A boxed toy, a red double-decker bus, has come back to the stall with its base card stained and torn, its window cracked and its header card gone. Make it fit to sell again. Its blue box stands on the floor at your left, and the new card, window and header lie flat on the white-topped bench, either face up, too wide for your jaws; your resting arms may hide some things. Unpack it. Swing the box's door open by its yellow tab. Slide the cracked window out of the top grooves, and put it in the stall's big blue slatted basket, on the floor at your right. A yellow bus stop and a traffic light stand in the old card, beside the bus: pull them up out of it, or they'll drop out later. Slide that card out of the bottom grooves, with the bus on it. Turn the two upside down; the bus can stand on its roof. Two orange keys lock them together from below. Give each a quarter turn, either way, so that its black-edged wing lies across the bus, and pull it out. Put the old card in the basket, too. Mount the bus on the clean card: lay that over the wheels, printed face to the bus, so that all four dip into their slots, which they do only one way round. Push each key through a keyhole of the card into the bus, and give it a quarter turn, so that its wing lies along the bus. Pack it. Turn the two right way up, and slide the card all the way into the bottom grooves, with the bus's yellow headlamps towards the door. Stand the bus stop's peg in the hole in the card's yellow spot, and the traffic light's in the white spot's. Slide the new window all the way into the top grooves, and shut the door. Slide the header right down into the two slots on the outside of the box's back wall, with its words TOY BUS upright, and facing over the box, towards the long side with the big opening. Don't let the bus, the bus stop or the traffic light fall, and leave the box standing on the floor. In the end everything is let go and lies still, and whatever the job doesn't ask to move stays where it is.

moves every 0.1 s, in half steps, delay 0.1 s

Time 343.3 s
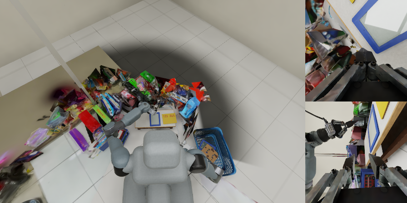C562 R521869359431502573505600502030e609800258 L500867417525592532445540427000e419780330

R499532508497500506500 L509532509
R499534508 L506534503500502500500
R501528508498500502500 L504528503
R499524506 L504522503
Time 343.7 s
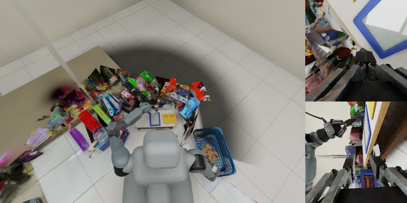C562 R521875361431501573502600501030e604803261 L502873419525591532444541428000e422782331

R499520504498500502500 L506518503
R500516502 L504516503
R499516504498500502500 L504516503
R499514504 L504516503
